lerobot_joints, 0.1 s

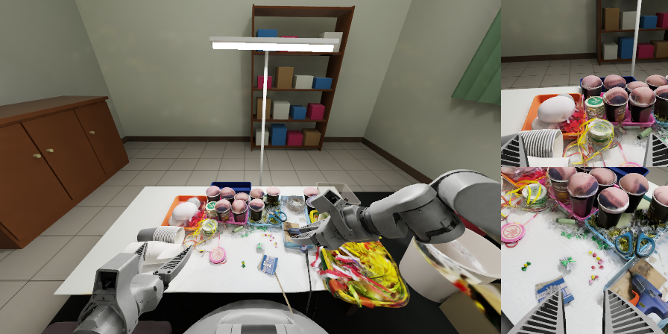R joints -51 -62 8 -145 94 -78 -21, 412 -138 193, 46 40 -79, 69 -72 4, 40. L joints 125 -16 -7 -163 6 17 -20, 339 257 225, 93 -2 -36, -3 -100 -3, 119. Base. Camera 35 25 673, 86 0 -51, 0 -100 1
{"right_j1.pos": -50.6, "right_j2.pos": -61.8, "right_j3.pos": 7.7, "right_j4.pos": -144.7, "right_j5.pos": 93.9, "right_j6.pos": -78.2, "right_j7.pos": -21.0, "right_grip.pos": 33, "left_j1.pos": 125.1, "left_j2.pos": -16.4, "left_j3.pos": -7.0, "left_j4.pos": -163.4, "left_j5.pos": 6.1, "left_j6.pos": 16.9, "left_j7.pos": -20.2, "left_grip.pos": 99, "forward.pos": 0.0, "left.pos": 0.0, "turn_left.pos": 0.0}

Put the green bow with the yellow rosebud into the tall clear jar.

{"right_j1.pos": -34.9, "right_j2.pos": -66.6, "right_j3.pos": -13.1, "right_j4.pos": -141.8, "right_j5.pos": 102.2, "right_j6.pos": -75.9, "right_j7.pos": -29.1, "right_grip.pos": 35, "left_j1.pos": 125.1, "left_j2.pos": -16.4, "left_j3.pos": -7.0, "left_j4.pos": -163.4, "left_j5.pos": 6.1, "left_j6.pos": 16.9, "left_j7.pos": -20.2, "left_grip.pos": 99, "forward.pos": 0.0, "left.pos": 0.0, "turn_left.pos": 0.0}
